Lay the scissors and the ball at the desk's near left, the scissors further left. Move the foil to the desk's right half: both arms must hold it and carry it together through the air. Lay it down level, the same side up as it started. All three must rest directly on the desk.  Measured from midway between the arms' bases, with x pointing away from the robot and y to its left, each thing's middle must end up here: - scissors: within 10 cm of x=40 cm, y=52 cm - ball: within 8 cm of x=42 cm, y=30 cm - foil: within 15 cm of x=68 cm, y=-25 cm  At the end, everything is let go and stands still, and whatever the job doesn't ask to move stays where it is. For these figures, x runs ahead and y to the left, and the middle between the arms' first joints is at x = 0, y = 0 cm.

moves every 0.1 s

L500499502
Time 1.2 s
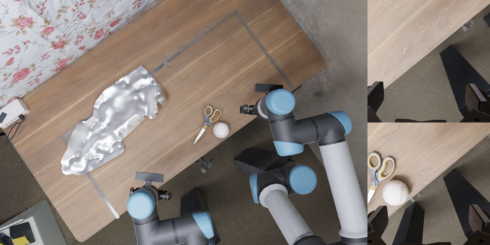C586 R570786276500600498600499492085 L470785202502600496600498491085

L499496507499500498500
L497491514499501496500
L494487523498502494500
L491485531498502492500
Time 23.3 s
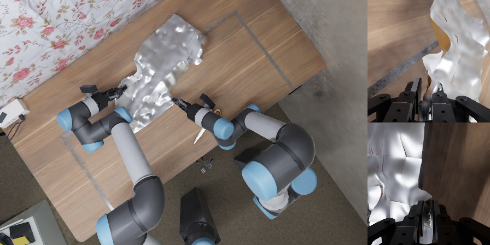C586 R490828295432557546548582468009 L435821309564555554570430487009

R511499512 L513497508
R512500513500499500491 L514497509
R513500513 L514497508500499501491
R513500512500498500491 L514498508
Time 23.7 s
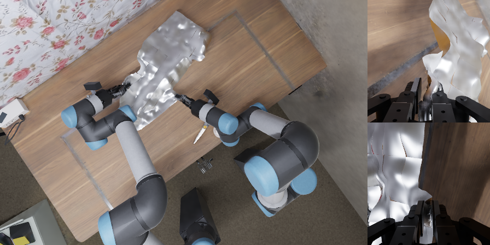C586 R494828299432558545548582468009 L439821311563555554571430489009

R513500512 L514498508500498500491
R513500513 L514497509
R512500512500499500491 L513498508
R512500512 L513500508500499500491
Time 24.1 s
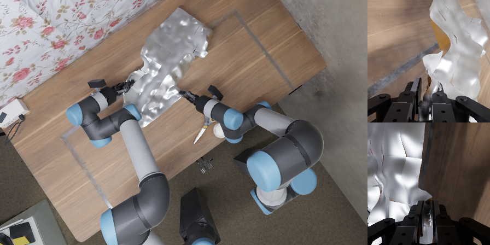C586 R498828303431558544549582469009 L443820314562555556571430489009

R512501512500498500491 L513501508
R513502512 L514503509500498500491
R513502512 L514503509
R513502512500499500491 L514504508
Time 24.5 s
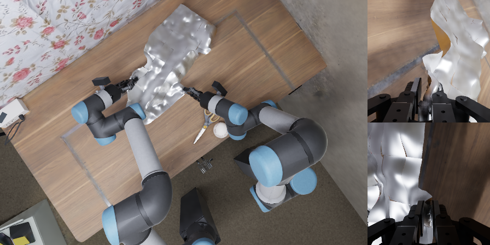C586 R502829307430558543549582470009 L447821318561555557571430491009

R513502513 L514503508500499500491
R513502513500498500491 L514503508
R512502512 L513503508499498500491
R512503511 L513504508
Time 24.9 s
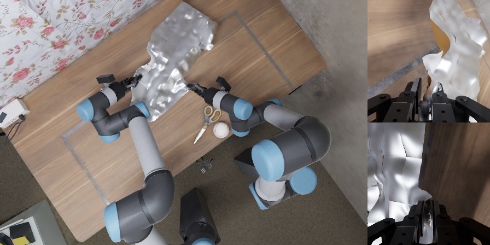C586 R506829311430558542550582471009 L451821321560555558572431492009

R512504511500499500491 L513505508
R513505512 L514506508500499500491
R513506512500498500491 L514505508
R512506512 L514505508500498500491
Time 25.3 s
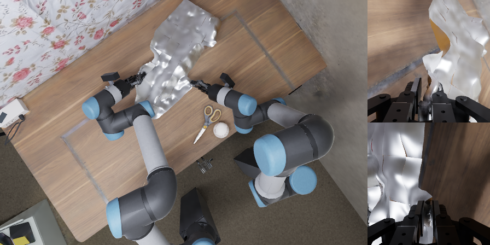C586 R510830314429557541550582472009 L455823323559555559572431493009

R512506512500498500491 L514505508
R513506512 L514506509
R512506512 L512505508500499500491
R510510510500499500491 L510509506
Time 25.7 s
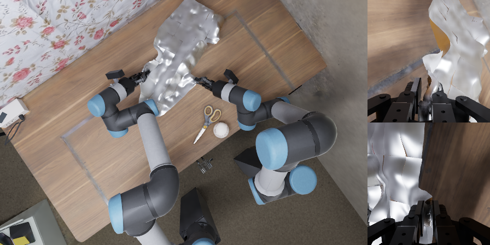C586 R515832318428557540550582473009 L459824326558555560572431494009

R507514508 L508512505
R507516507 L508516504
R506516508 L508515504499499500491
R507515508500499500491 L508514504
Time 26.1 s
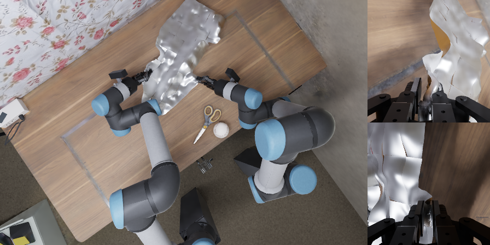C586 R517837320428557539551582473009 L461829328558555560572431495009

R506514507 L508514504
R506512507 L507513504
R505512506 L506511503
R503508505 L505507502
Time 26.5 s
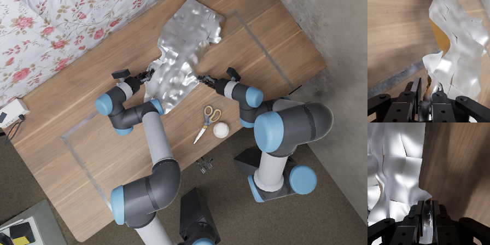C586 R519841321428558538551582473009 L463833329557555560572431495009

R502508504 L503507501
R501508503 L502508500
R501510503 L502510500
R500508502 L502508500
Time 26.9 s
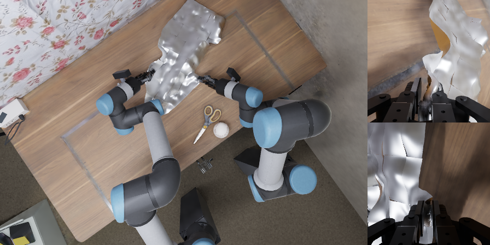C586 R519843322428558538551582473009 L463835329557555560572431495009

R500508503 L502508500
R500507502 L502507500
R500507502 L502507500
R500506502 L502506500
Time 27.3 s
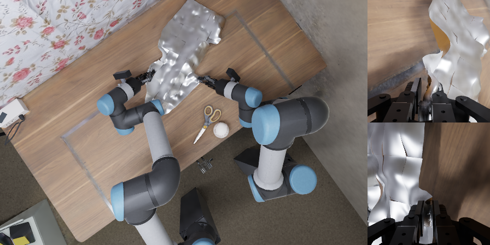C586 R519845322428558538551582473009 L463838329557555560572431495009

R500506502 L502505500
R500505502 L502504500
R500505502 L502504500
R500505502 L502504500
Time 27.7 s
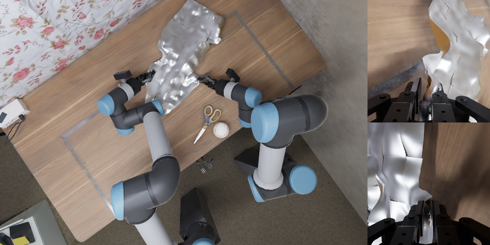C586 R519847322428558538551582473009 L463839329557555560572431495009

R500504502 L502504500
R500504502 L502504500
R500504502 L502504500
R500504502 L502503500
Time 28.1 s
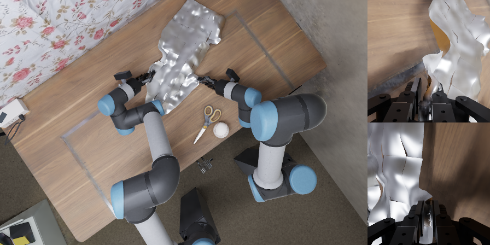C586 R519848322428558538551582473009 L463841329557555560572431495009

R500504502 L502503500
R500504502 L502503500
R500504502 L502504500
R500504502 L502504500
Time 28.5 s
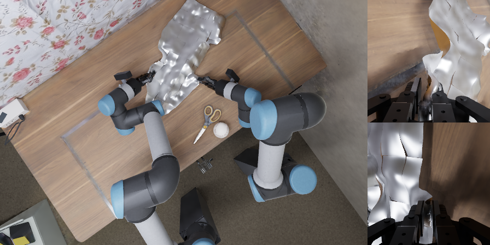C586 R519849322428558538551582473009 L463841329557555560572431495009

R500504502 L502504500
R500504502 L502503500
R500503502 L502502500
R500502502 L502501500
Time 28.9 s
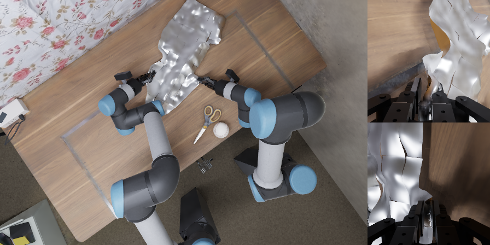C586 R519850322428558538551582473009 L463842329557555560572431495009

R500501502
R500501502
hold
hold
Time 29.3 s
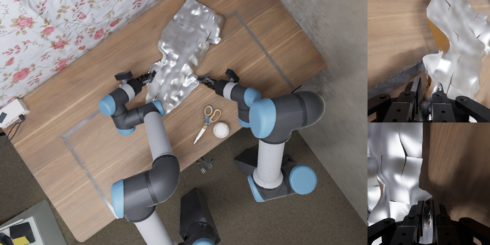C586 R519850322428557538551582473009 L464842329557555560572431495009

hold
hold
R501500500500500500519 L500500500500499500533
R501500500500500500519 L500500500500499500533
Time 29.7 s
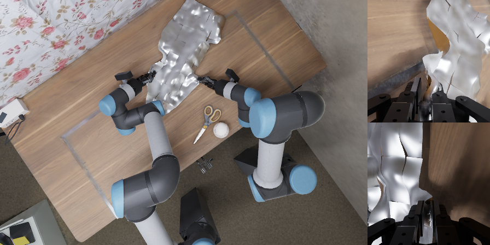C586 R519850322428557539551582473014 L464843329557556560572431496016

R501500500500500500519 L500500500500499500533
R500500500500500500508 L500499500500500500521
L500499500500500500508
hold
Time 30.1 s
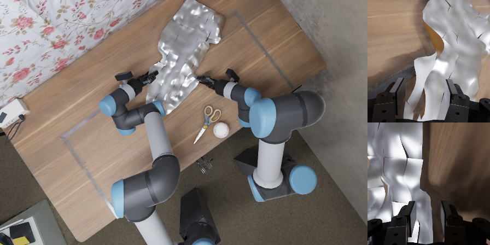C586 R519850322428557539551582474027 L464843329557556560572431496042

hold
hold
hold
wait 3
R505499497 L496496501
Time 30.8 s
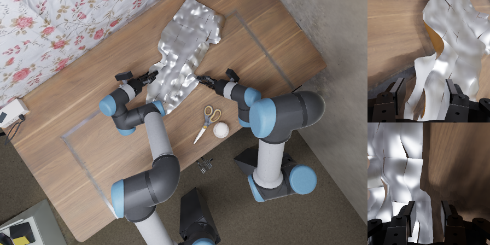C586 R519850322428557539551582474027 L464843329557556560572431496042

R511499494 L493492501
R515498492 L491490501
R510497495 L494492500
R508493497 L494491501
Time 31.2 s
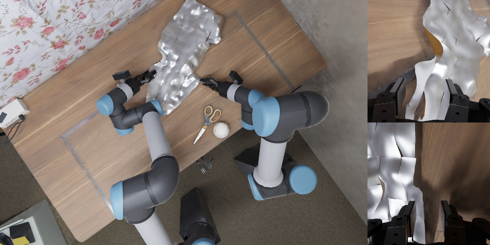C586 R523850320428558538551582473027 L462840329557556560572431496042

R507489497 L493489501
R510486495 L491486501
R510486494 L491486500
R511487495 L492486500
